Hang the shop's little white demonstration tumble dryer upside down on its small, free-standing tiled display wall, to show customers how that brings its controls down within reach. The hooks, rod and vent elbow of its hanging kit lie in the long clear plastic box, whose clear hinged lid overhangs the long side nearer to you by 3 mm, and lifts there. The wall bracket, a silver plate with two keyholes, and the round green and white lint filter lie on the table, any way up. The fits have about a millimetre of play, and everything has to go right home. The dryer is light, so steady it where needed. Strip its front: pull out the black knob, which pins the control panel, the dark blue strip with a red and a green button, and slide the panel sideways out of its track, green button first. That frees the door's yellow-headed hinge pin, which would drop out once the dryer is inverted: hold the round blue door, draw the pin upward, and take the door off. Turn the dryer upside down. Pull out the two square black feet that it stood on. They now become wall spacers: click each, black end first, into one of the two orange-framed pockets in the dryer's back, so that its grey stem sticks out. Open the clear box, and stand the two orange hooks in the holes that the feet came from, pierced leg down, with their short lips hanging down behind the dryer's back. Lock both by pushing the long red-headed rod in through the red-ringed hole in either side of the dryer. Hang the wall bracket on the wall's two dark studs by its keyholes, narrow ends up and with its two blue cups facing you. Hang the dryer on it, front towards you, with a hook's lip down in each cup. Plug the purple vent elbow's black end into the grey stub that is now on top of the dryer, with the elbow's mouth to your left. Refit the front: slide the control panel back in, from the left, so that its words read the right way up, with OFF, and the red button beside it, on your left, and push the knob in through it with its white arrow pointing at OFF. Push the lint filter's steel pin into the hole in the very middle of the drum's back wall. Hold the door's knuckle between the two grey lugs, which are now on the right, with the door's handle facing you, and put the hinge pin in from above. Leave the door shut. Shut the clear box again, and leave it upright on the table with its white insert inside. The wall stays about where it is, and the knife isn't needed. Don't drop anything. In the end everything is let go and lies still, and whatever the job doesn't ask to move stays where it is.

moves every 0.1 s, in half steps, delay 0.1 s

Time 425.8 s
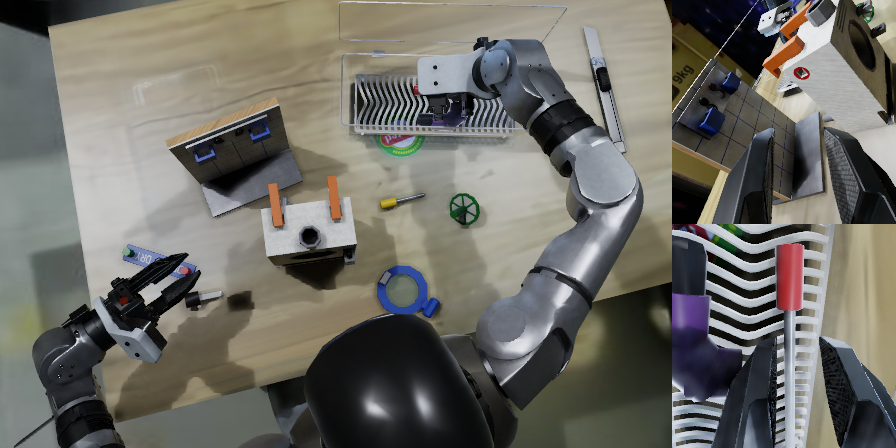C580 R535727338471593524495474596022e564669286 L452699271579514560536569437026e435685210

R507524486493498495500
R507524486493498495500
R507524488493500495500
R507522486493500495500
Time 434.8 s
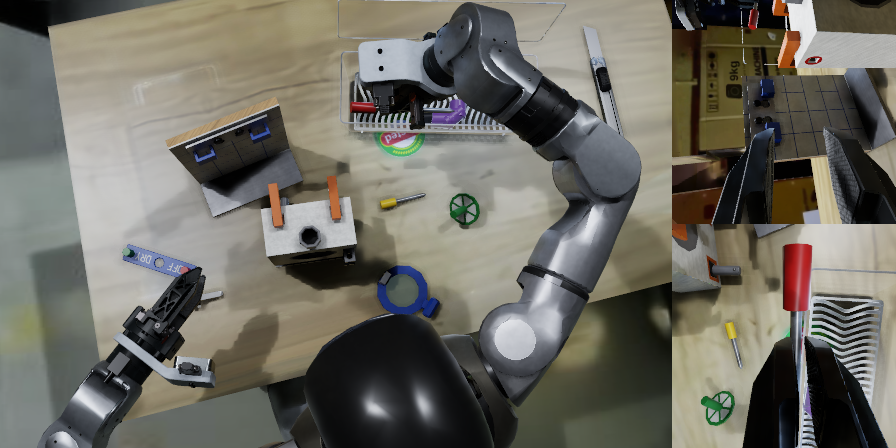C580 R510695318457590492496508600005e558656289 L456694268556521580493598480026e440684191

R467474481491500512496 L506496496510500508500
R467474481491498512496 L506496496509500510500
R474476484494498511496 L505498498506500507500
R473476486494498511496 L505498498506502507500
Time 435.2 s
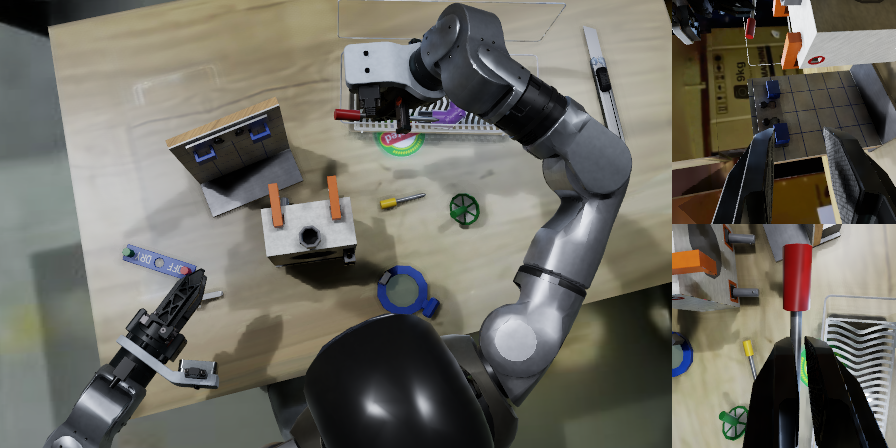C580 R505693315454588487496513599005e555656290 L457694267555520581487598485026e442686191

R472476483492500510496 L505496498506502507500
R468474482491498512496e489484500 L506496496508502507500
R469472480493498512496e489484500 L506496496510502508500
R469476480491498512496 L506498496510502508500
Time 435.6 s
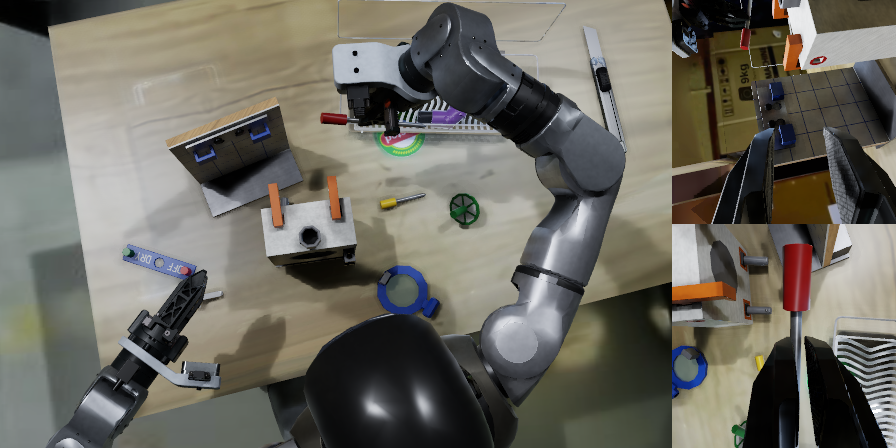C580 R501690313450585483495516599005e553655291 L457693267554519582482598489026e442687191

R469480480490500509496 L508498496510502508500
R467474479491498512496 L508496496510502508500
R476476485494498511496 L505498498506502507500
R476476485494498511496 L506498496506502507500
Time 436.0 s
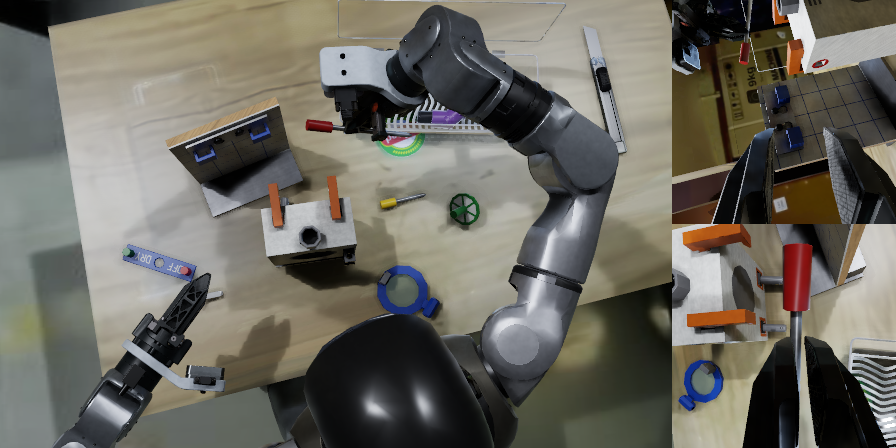C580 R497688310447582479495522597005e551654291 L458693267555518582477597494026e444689190

R473476481493498512496 L506496496508502507500
R468472477493498514496 L508496496510502508500
R468472477493498514496 L508498496510504508500
R467474475491496514496 L508496496510504508500
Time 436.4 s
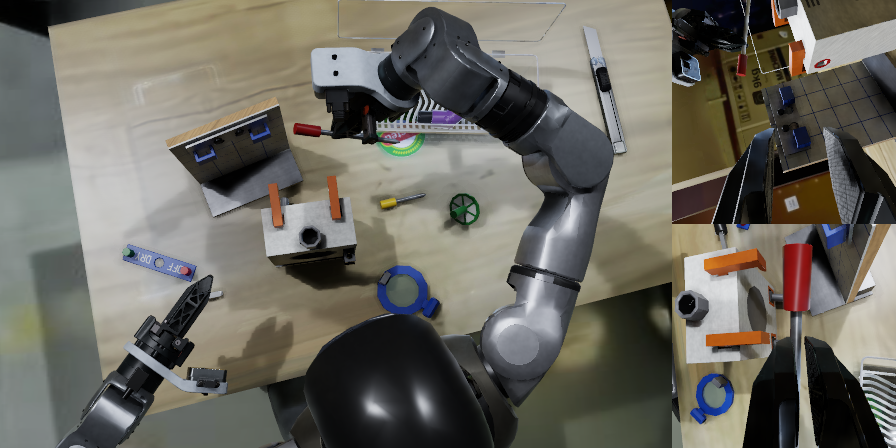C580 R493686307443579476494525597005e550654292 L459692266554517582472596499026e445691190

R469474475491496514496 L508496496509504510500
R472476479491498514496 L508498496508502507500
R474476478491498514496 L510498497510504508500
R473478475491496514496 L510498495512504509500
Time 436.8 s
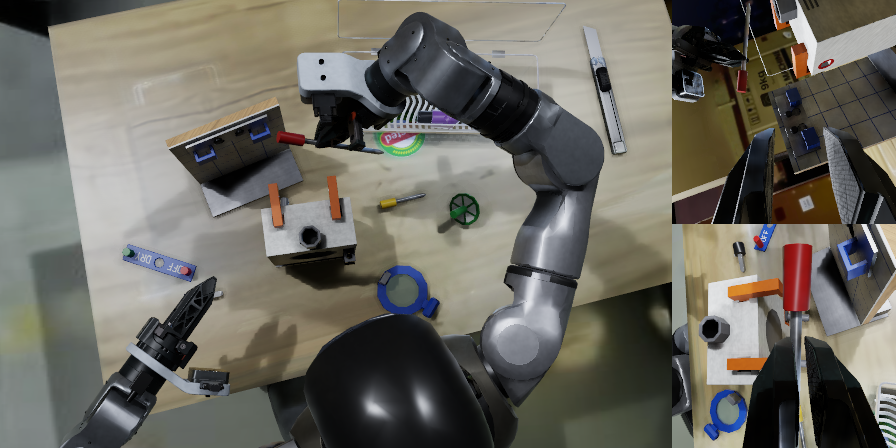C580 R489684304439574472491529595005e548655292 L459692266555516582467594504026e445693191

R472476472490496515496 L510498495511506511500
R472476472490496515496 L510498495511506511500
R473474471489496517496 L510498495511506511500
R474474473490496515496 L508498495510504508500
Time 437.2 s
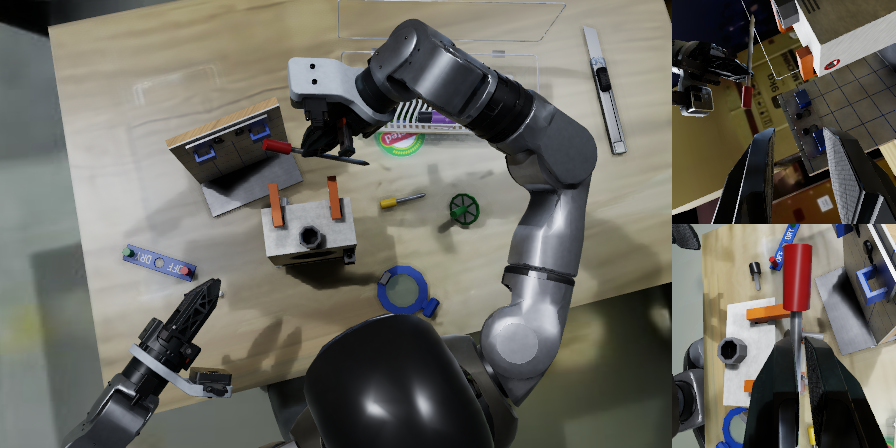C580 R485682301435569468489534593005e547656293 L461691265556513582461591512026e447695192

R477476470490494515496 L510498495509506510500
R476476467489494517496 L510498495511508511500
R477478466489494517496 L512498496513508511500
R475474463489492519496 L513500494513508511500e506506500
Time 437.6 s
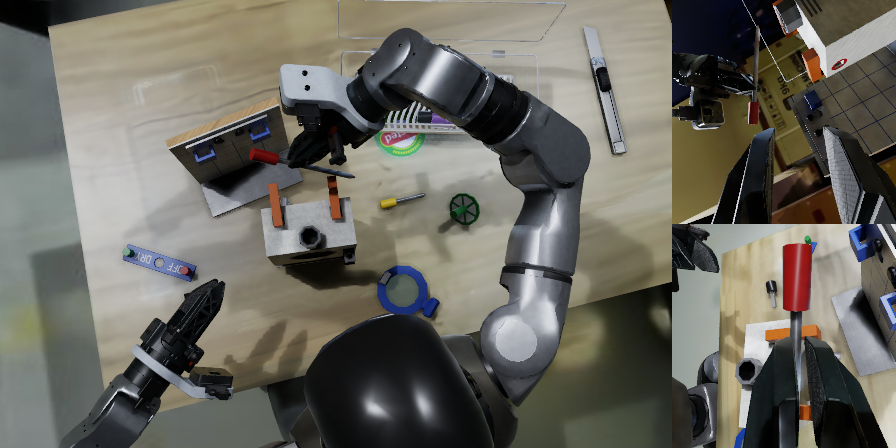C580 R481680297431562463486539591005e546659293 L462690265558511581455587520026e447697194

R478474466491492518496 L513500494511508511500e502500494
R481476465490492520496 L510502495511508511500
R482478461490492522496 L511498498514508509500
R483478460487492523496 L515498495515510512500
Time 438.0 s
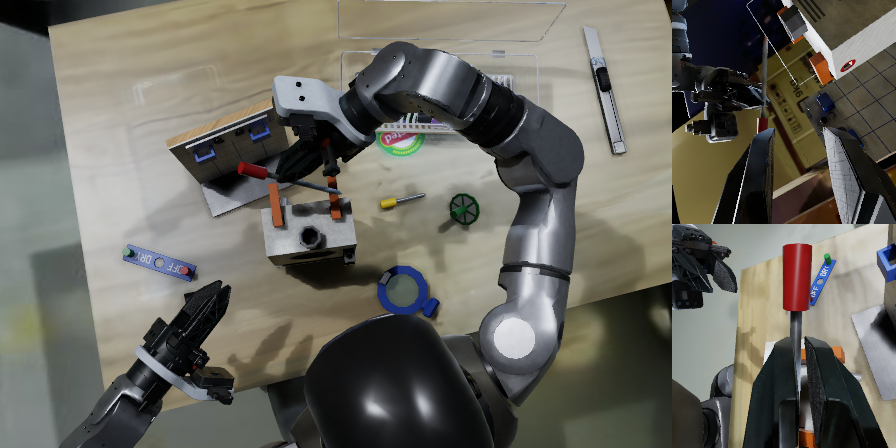C580 R478679292427554458481543588005e546662293 L463690264561509579451582529026e448698194

R482472457489490524496 L515500493512510513500e501500496
R486474469493492519496 L510502495507506509500e497490484
R490478469493492519496 L511502498510508508500
R492480465490492520496 L516498497514510507500
